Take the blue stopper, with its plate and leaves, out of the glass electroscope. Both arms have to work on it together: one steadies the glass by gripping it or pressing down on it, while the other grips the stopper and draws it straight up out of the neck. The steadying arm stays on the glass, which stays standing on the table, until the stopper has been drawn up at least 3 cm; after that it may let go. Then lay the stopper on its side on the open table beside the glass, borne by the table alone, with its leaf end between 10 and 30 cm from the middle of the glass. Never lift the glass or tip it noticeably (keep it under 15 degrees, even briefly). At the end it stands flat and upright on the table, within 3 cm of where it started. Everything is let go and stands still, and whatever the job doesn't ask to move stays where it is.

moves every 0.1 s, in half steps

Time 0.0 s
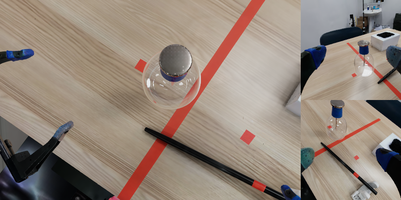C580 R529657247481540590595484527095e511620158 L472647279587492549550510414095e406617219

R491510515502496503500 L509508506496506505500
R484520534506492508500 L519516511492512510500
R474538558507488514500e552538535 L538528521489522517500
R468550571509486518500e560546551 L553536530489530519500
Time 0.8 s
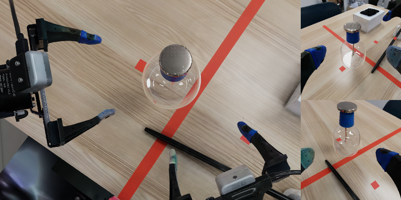C580 R519673269463527589592498539095e521635175 L489663286596521519519500402095e407629240

R481536544502494506500 L545530525497520514500
R489526531502496503500 L534516523500514507500
R495510518 L519506511498506501500
R500504507e514498507 L511500505e499498520
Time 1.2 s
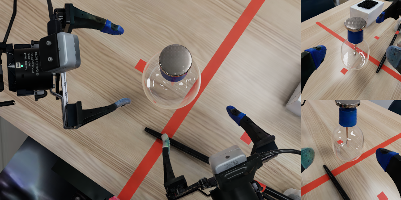C580 R516677274460525588591501541095e523638182 L494667290596526511512500401095e409632249

Re514496500 L505498497e494494513
hold
R504498502
R504496502
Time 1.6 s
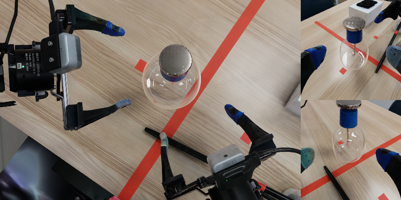C580 R516677274460524588591501541095e524637182 L494667290596527511511499401095e409631251

hold
hold
hold
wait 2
R489508527 L524510503502500499490
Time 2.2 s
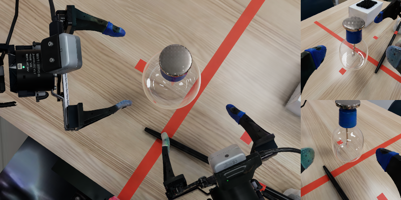C580 R516677275460525588591500541095e525637183 L495667290596527510511499401093e409632251

R478516553 L545518506502500499490
R479512545 L538514506500500500494e524514525
R479514540e506510539 L539508508500500500479e520510527
R480520542e509508542 L538512506501502502480
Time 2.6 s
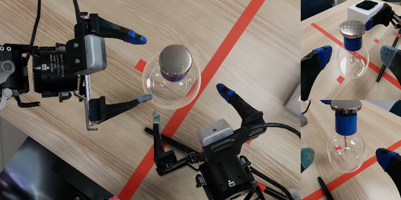C580 R513680284461524589591500541095e524640190 L502670290596527510511499401072e414635254

R480518542 L538510511502500499489
R486510526 L527504504
R487510520 L523504502
R487510520 L521508503e512502518
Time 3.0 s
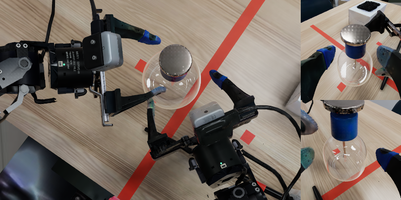C580 R511683289461525588591500541095e524641196 L507671291596526511511499401066e418637256

R485508524 L523508502e512502521
R489506519 L517504503
R491508515 L510502508
R490506514e507500517 L512504504
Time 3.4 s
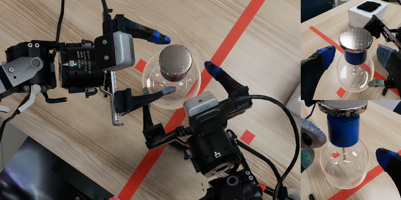C580 R509684293461525589591500541095e523642200 L510672292596526510511500401066e420637259

R490506514e507498517 L513506501
R489506512 L514506500
R494506509 L510504501
R493500507498500501460 L504504499
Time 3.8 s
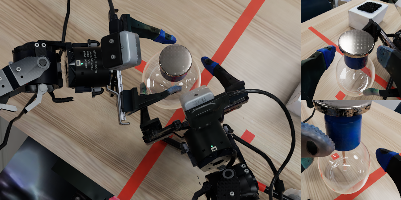C580 R508685294460525588591500541089e524642202 L512673292596525510511499401066e421638259

R495500503500500500460 L502504499e498496508
R497500502500500500460 Le498496508
R497500502501500502460
R495498503501500502460 L496502505
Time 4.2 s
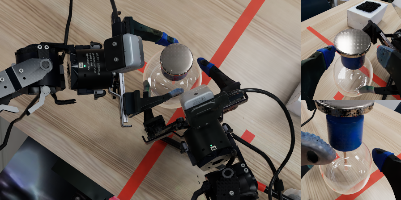C580 R508685295461525588591500541083e524642203 L513673291596526510510499401066e422638260

R497498502
hold
hold
hold
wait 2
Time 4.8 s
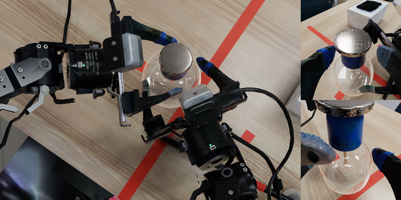C580 R508685295461525588591501541083e524642203 L513673292596526510511499401066e421638260

R498510494496498498490 L502500506500500500484
R500520488493498497490 L500500512500500500484
R501530483488498496490 L499498510500500500460
R501542476483498492490 L499498503500500500460
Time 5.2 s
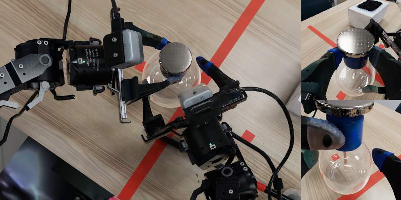C580 R508685295460525588591500541083e524642203 L513674293596527510510499401039e422638261

R501548473482498490490 L501498502500498500461
R500556467479498490490 L500498500500500500461
R500560464477496491490 L500496500502500499461
R501564461476496489490
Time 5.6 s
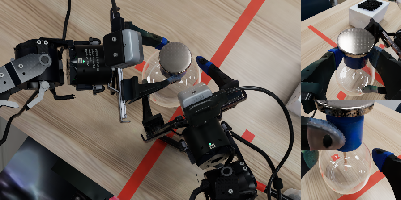C580 R508685295460526588591500541083e524642203 L513674293596527510510499401039e422638261

R502564463476496489490 L503494501501498497490
R502562463476496489490 L504488502500498493490e498496511
R502562463476498489490 L507482503501500490490e498496511
R502562463476498489490 L508476504502500489490
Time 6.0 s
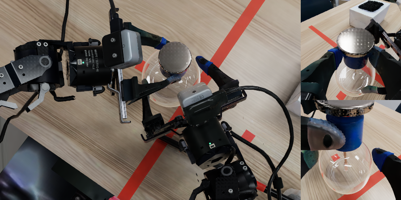C580 R508685295460526588591500541083e524642203 L512674293596526511512499401039e421637262

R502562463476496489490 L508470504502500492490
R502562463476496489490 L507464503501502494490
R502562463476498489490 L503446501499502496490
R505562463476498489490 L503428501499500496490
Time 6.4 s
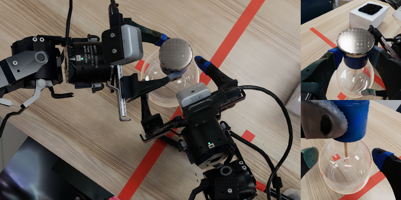C580 R507685295460526588591500541083e524642203 L513667293596525511511499401038e419636262

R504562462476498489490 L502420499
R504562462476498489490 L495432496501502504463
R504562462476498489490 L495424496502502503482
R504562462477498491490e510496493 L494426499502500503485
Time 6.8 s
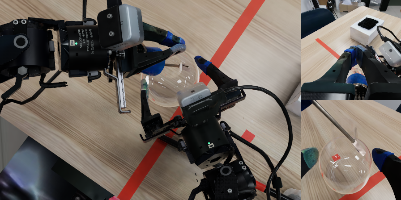C580 R507685295460526588591500541083e524642203 L513651294596526511511500401000e415633264

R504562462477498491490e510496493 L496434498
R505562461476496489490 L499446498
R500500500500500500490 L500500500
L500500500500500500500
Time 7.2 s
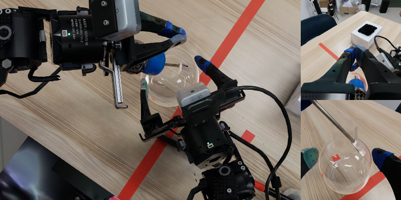C580 R507685295461525588591500541083e525641203 L513645294596526512512500401000e414631265

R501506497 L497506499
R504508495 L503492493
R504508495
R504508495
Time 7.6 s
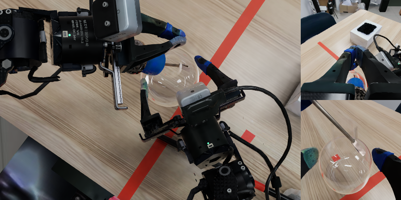C580 R507685295461525588591500541083e525641203 L513644293596526511512499401000e414631265

R504508495 L493502497501500497540
R502508496 L488502496500500493540
R502506496 L475508495500500488540
R501506497 L463514495500500486540
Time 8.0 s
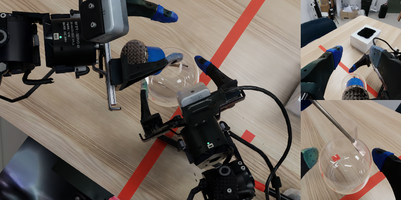C580 R507685295461525588591500541083e525641203 L510643293598518512512499401051e412630263

R501506497 L452528493501498483532
R501506497 L448536491500498478517
R501506497 L449550488497498473500
R501504497 L453556490497496471500
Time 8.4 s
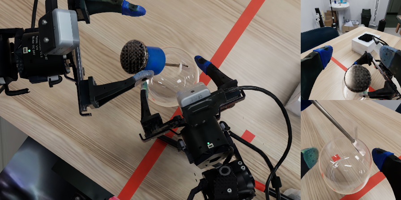C580 R507685295460525588591500541083e525641203 L501648293599498514514499401075e408629258

R501504497 L470560491496496469500
R501504497 L485554488496498469500
R501504497 L500532493497500481500
R499504498 L512520497500500481500
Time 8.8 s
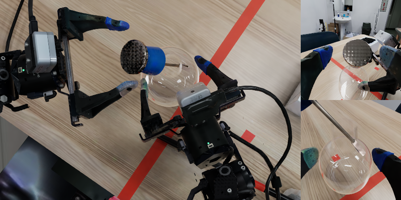C580 R507685295460525588591500541083e525641203 L496657292597482516515496401075e414634256

R499504498 L515516497499500477500
R501504497 L518524498498500479500e547524517
R501504497 L516512499500500486500e533514517
R501504497 L517506501500500493500
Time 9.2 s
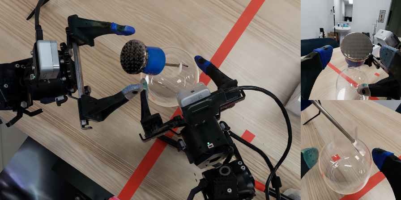C580 R507685295460525588591500541083e525641203 L498660292594471516515494401075e421638258

R501504497 L517504501
R501504497 L519506497
R501504497 L518506498499502496500
R501504497 L517506496
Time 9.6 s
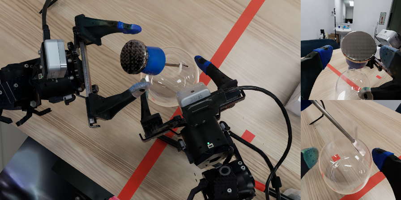C580 R507685295460525588591500541083e525641203 L501661293594469517516493401075e424639258

R501504497 L514504496
R501504497 L508500494
R501504497 L504500495
R501504497 L504502495
R501504497 L504502495
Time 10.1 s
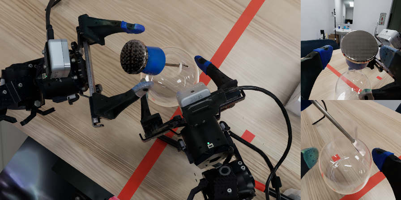C580 R507685295460525588591500541083e525641203 L501661293593469517516493401075e425640259

R501504497 L504502495
R501504497 L502500496
R501504497
R501504497
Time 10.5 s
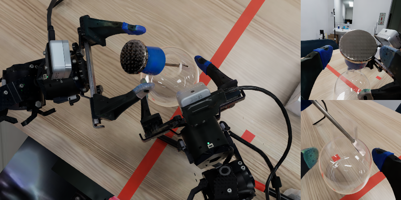C580 R507685295460525588591500541083e525641203 L502662292594469517515493401075e425640259

R501504497 L503502498500500500475
R501504497 L503504498500500500475
R501504497 L503504498500500500460
R501504497 L502502499500500500460
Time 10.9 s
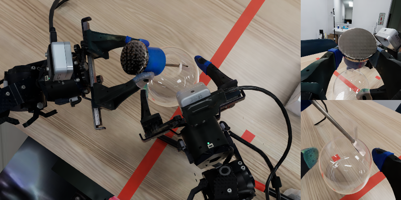C580 R507685295460525588591500541083e525641203 L502662292594469516515493401039e426640259

R501504497 L500500500500500500460
R501504497 L500500500500500500461
R501504497 L501500502500500500461
R501504497
R501504497
R501504497
R501504497
R499504498
R499504498
R499504498
R499504498
R499504498
R499504498 L504496499500500512490
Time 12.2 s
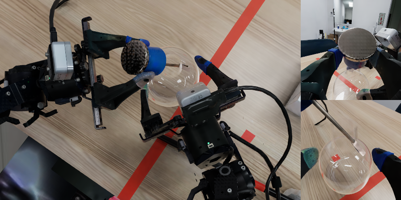C580 R507685295461525588591500541083e525641203 L503662292594470516515493401039e425640259

R501504497 L512494500498500523490
R498504497 L512488497498502533490
R498504497 L511488498496502538490
R498504497 L511486498498502540490
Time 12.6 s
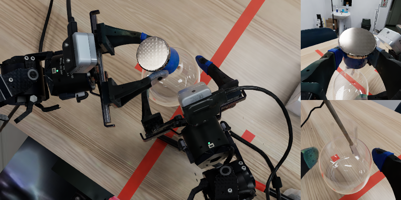C580 R508685296461525589592500540083e525641203 L508660292598492515515494401039e419637258

R496504498 L509488499498500540490
R496504498 L510486501498500540490
R498504497 L512486500498500540490
R498504497 L513480501498500537490
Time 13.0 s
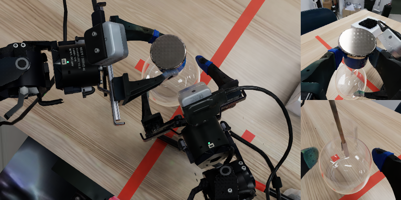C580 R508685296461525589592500540083e525641203 L511659292596522516517496402039e415634259

R498504497 L514476503499500534490
R498504497 L512464504499502524490
R498504497 L511456502501502516490
R498504497 L505448504503502508490
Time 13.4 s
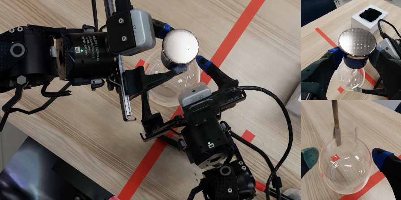C580 R507685296461525589592500540083e525641203 L513653292591538515517497401039e416634263

R496504498 L501440502
R498504497 L497444507
R498504497 L498450504
R496504498 L498472504
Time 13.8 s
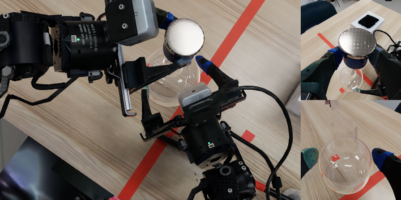C580 R507685296461525589592500540083e525641203 L513644292591538514516498401039e416633265

R498504497 L497488502
R498504497 L495500503
R498504497 L495500503
R498504497 L497500502
R498504497
R498504497
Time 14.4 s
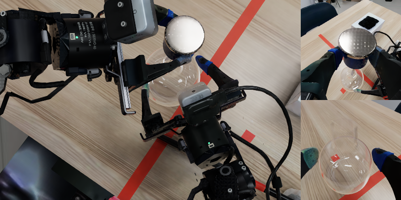C580 R507685296461525589592500540083e525641203 L513643292591538515517499401039e416632266

R498504497
R498504497
R498504497
R498504497
R498504497497498499514 L481500508499492510490
R498504497497498499513 L461500514497486521490
R496500498499500498511 L441506520495482532490
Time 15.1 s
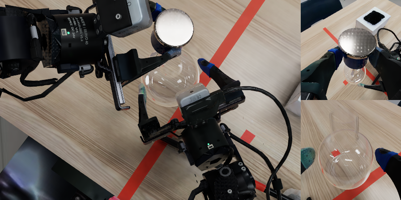C580 R507688294461530587591500541094e525641203 L508643295586547521524499403039e414630267

R496480505507500503500 L427514524491478542490
R498478508507500503500 L426522525489474545490
R501478509507500503500 L430526525486474545490
R500478507507500503500 L437530525484474542490
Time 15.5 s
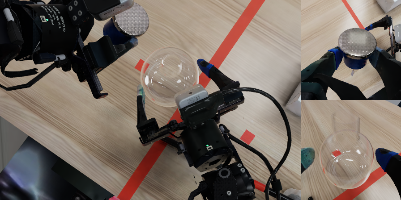C580 R507687294461529587591500541094e525641202 L493649299561574528542499409039e411626271

R500478507507500503500 L444532527485474539490
R507472493 L449544524480474539490
R513464480 L452552522478474539490
R522456457 L457556521477474537490
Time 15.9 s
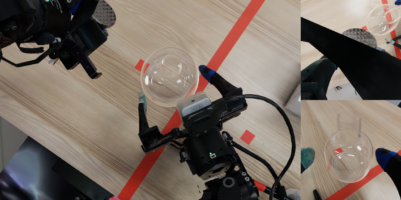C580 R508685290460530587591500542094e527640197 L481659303532592524559500419039e414624276

R530446447507502503500 L464560519474474534490e526490536
R534442435 L469568515472472533490e530492535
R533438430507500503500 L468570516472472533490
R528444441506500501500 L475574517469472530490
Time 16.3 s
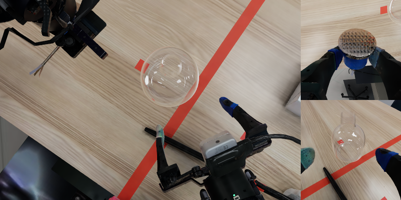C580 R515677275461530587591500541094e532635183 L473673306506600508574501433039e420624281

R521452455506500501500 L486580507465474528490
R508464480507500503500 L491584504463474527490
R503476498507500503500 L495584503464472526490
R498480508507500503500 L501576502467478519490
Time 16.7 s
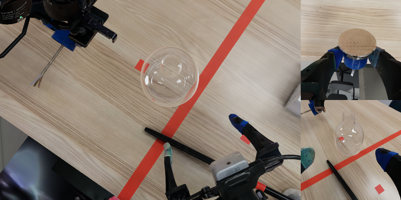C580 R517675270460531587591500541094e534631178 L468690307487598482586502449039e432627285

R501480509507500503500e512494504 L509564496471482514490
R501480509507500503500e512494504 L514552496483490507490e564498513
R498484508507500503500 L515544497494498502490e547496510
R498486508507500503500 L508530502
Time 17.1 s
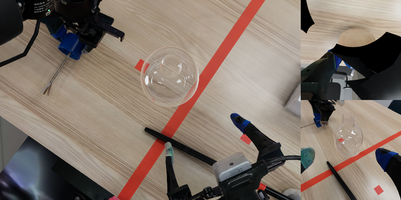C580 R517673271460529587591500541094e535630178 L468700306484594470590501456039e442628286

R501492504 L506522501
R501496502 L507518496
L505514497
L504508499
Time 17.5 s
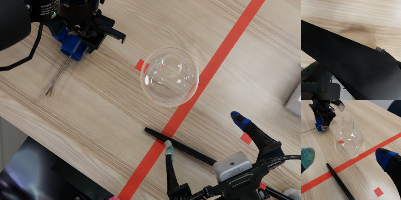C580 R517672271460527588591500541094e535630178 L469703306484594470590501456039e445628286

L504506499
L503504498
L502504499
hold
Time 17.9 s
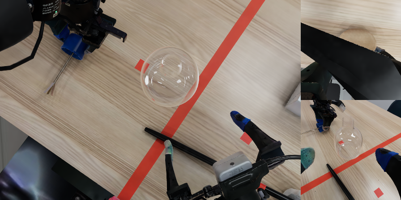C580 R517672271460527588591500541094e535630178 L469703307485594471590501456039e446628286

hold
hold
hold
hold
